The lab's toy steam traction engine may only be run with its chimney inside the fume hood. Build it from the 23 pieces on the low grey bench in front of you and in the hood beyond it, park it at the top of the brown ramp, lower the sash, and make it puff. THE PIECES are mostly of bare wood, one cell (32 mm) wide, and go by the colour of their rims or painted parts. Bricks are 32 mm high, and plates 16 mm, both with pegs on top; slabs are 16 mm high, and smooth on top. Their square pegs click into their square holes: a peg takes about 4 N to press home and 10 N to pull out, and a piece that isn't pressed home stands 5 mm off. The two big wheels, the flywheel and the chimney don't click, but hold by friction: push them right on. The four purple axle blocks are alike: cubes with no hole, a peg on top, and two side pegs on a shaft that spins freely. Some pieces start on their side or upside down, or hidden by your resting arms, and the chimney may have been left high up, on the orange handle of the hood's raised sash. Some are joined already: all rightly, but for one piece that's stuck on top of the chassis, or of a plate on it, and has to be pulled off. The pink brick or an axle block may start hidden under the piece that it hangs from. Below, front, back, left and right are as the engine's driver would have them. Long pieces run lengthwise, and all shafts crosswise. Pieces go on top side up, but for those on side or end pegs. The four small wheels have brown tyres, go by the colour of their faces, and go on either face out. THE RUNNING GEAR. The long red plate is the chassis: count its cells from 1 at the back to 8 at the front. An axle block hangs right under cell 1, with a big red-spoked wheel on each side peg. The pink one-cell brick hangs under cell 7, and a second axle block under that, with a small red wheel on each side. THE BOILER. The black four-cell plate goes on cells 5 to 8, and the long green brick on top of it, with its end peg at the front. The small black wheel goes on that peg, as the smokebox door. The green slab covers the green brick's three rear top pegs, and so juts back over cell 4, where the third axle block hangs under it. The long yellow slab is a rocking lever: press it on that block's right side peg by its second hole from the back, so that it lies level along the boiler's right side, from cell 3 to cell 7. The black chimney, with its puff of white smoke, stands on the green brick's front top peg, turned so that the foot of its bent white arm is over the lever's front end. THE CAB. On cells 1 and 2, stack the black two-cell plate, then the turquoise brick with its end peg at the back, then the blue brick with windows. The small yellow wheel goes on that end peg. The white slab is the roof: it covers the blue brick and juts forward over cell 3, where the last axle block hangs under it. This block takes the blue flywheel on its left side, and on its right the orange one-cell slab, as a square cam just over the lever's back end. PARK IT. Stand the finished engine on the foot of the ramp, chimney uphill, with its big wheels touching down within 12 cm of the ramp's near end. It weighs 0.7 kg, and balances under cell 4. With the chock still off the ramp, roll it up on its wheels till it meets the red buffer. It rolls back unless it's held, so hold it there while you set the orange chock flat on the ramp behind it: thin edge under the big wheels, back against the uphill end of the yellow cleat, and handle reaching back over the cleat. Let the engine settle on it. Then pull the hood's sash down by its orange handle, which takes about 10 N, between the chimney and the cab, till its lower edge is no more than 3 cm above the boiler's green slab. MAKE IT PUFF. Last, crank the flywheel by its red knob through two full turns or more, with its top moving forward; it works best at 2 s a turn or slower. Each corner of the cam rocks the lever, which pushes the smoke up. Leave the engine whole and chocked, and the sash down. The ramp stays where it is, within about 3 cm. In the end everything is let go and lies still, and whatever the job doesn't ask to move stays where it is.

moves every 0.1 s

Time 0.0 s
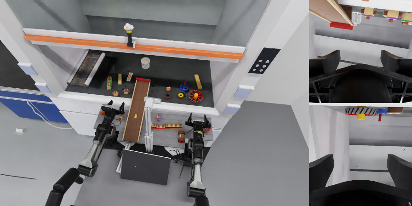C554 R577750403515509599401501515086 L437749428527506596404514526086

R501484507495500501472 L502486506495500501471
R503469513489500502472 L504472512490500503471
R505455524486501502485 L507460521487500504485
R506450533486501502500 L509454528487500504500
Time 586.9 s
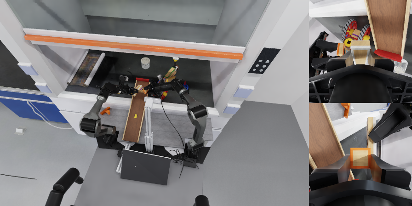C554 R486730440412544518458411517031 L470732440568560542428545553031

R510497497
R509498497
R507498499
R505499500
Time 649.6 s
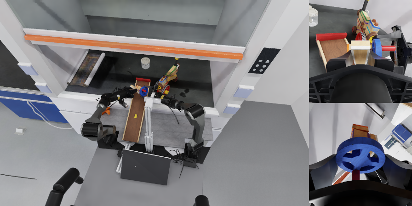C554 R482735443411501546465562430071 L469732445575527561566466434031

R498500503
R498501503
R498503503
R497505504
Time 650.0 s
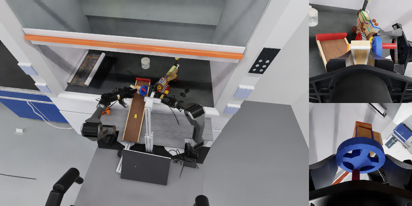C554 R481734443411500546465563431071 L469732445575527561566466434031

R496507504
R496506504
R497506503
R497506503
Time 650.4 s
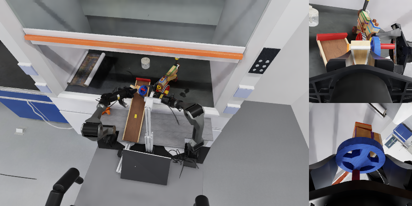C554 R480734444411500546465563431071 L468732445574527561567466434031

R497505504
R497505504
R497505503
R497504503 L502500498
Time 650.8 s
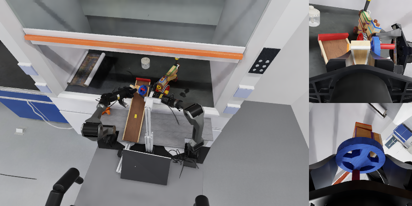C554 R480734445411500546465563431071 L468732445574527562568466435031

R498504503 L502500498
R498503503 L502500498
R498503502 L503500498
R498503502 L503500498
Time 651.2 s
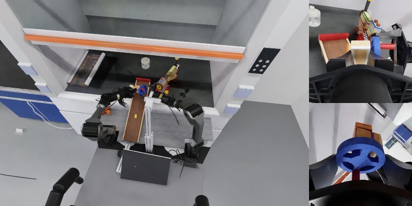C554 R479734445411501546465563431071 L468732445573527562568466435031

R498503502 L503500498
R498503502 L503500498
R498503502 L502500498
R499503502 L502500498
R499502501 L503500497
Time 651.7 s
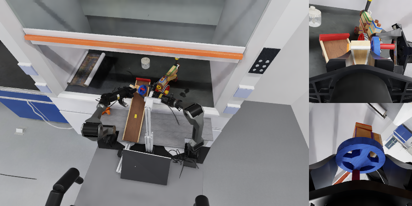C554 R479734445411501546465563431071 L467732446573528563568466435031

R499502501 L503499497
R499502500 L503499497
L503499497
L503499497
L503499497
L503499497
L503499497
L503500498
R500502500 L502500498
R500502500 L502499498
R500503500 L502499498
R500504500 L502500498
R500504500 L502500498
R501505500 L502499498
R501505501 L502499498
R501506500 L502499498
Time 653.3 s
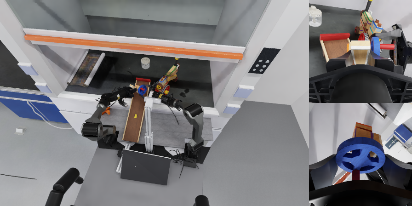C554 R479735445411501546464563431071 L467732446573528563569466436031

R501506501 L502499498
R502506501 L502499498
R502506501 L502499498
R502504501
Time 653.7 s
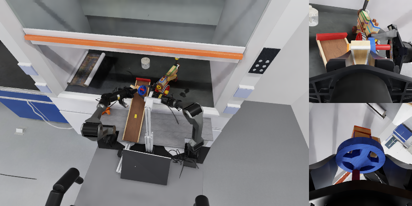C554 R478735445411501546465562430071 L469732445574527561567466434031

R502503500 L498500502
R502503500 L498500502
R502503501 L498500502
R502503500 L498500502
R502503500 L498500502
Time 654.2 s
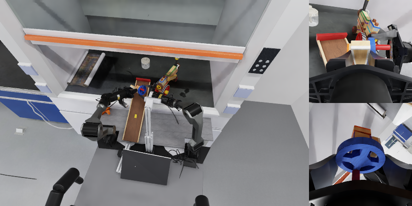C554 R478735445411500546465563431071 L469732445574527561567466434031

R502503500 L499500502
R501503500 L498500502
R501503500 L498500502
R501502500 L498500502
R501502500 L498500502
R501502501 L499500502
R501502501 L499500502
R501502501 L499499502
R501502501 L499499501
L499500501
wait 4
R500504502 L503498497500502499490
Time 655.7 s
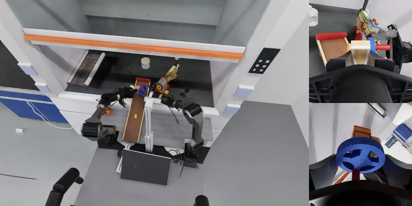C554 R478736445411500545465563431071 L469732445575528561567466434031

R499507504499500499490 L508497492500504499490
R499511505498501499490 L512494487501507497490
R498514507497501497490 L517491481501511496490
R498515507497502496490 L520488477501513495490
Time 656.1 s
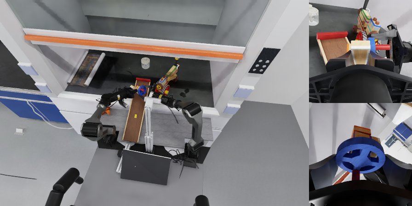C554 R478737445411500545465562430071 L469733445574528561567467434031

R498517508496502496490 L523485474501515494490
R498516507498504496490 L523485474500514494490
R498516507499506497490 L522486474500514494490
R499516507499503498490 L522485474500514493490
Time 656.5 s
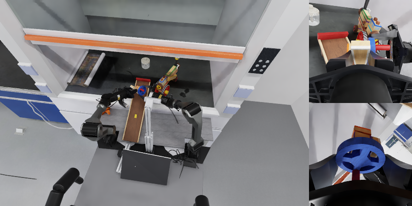C554 R478737446411499546464563431071 L468733445574529561568467434031

R499516507497499499490 L523485474500515493490
R500515507494497497490 L523485474500515493490
R500514507492498494490 L523485473500515493490
R499514507492502492490 L523485473500515493490
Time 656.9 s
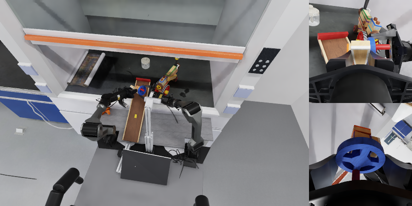C554 R478737446409499542466562429071 L468733445574529561568468434031

R498515506493507491490 L523485474500515493490
R499515506496507494490 L523485474500515493490
R500516506498504497490 L523485474500515493490
R500511505499502498490 L519487479500512495490
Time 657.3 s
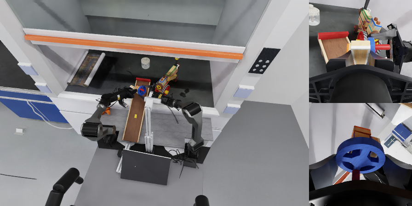C554 R478737446410501544466562430071 L468733445573529561568467434031

R500507504499502499490 L515490484500509496490
R500505503 L512491488500507496490
R500505503 L511492488500507496490
R500503503499501500490 L509493491500506497490
R500502502 L507494493500504498490
R500500501 L505495495500503498490
R500499501 L504496497500502498490
R500498501500501501490 L502497499500501499490
R500497500 L501497500
R500496500 L500498501500500499490
R500496500 L500498500
R500496500 L500497500
R500496500 L500497500
R500496500 L500498500
R500496500 L500497500
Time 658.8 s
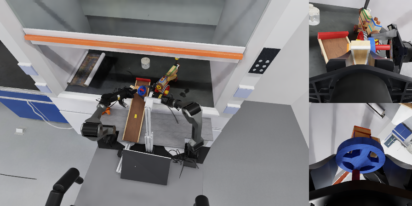C554 R478737446410500544465563430071 L468733445574529561568467434031

R500497500 L500498500
R500497500 L500498500
R500497500 L500498500
R500498500
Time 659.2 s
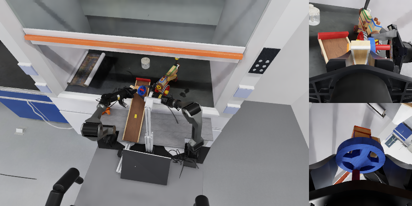C554 R478737446411500545465562430071 L468733445574528561568466435031

R500498500
hold
hold
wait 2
R501499501498501503490
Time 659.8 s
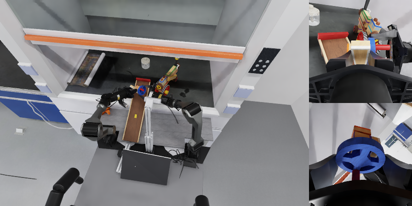C554 R478736446411500545464562430071 L468733445574528561568466434031

R501499501495502505490
R502500502492503508490 L501499499
R503501503490504510490 L502499498
R503503504490505509490 L505498496500502499490
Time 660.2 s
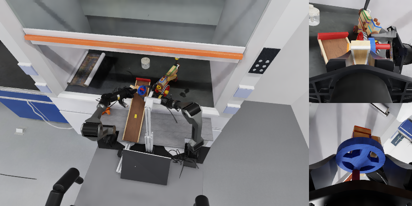C554 R478736446413497549458554427071 L468733445574528561568466435031

R502505505490504508490 L507497493500504499490
R501509506492503504490 L512494488501507498490
R501513507494503501490 L517491482501510496490
R501517508495502498490 L519490478501512496490
